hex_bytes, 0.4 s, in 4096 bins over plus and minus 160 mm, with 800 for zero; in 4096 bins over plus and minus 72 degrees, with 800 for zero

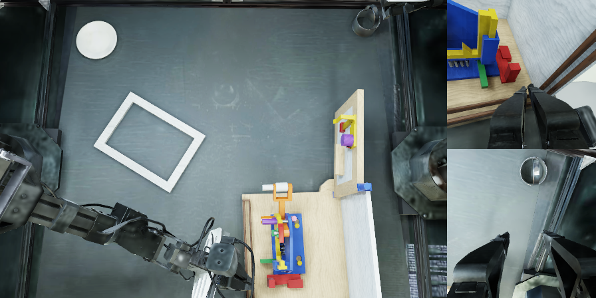R 339 667 413, -3 99 15, 97 0 22, 38. L 49 793 -112, 83 42 -38, -23 -36 -90, 0. Camera 857, 0 98 20, 100 0 0

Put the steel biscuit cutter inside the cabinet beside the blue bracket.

9F48E3B357F57598166057FB7F87FD800800800FFF
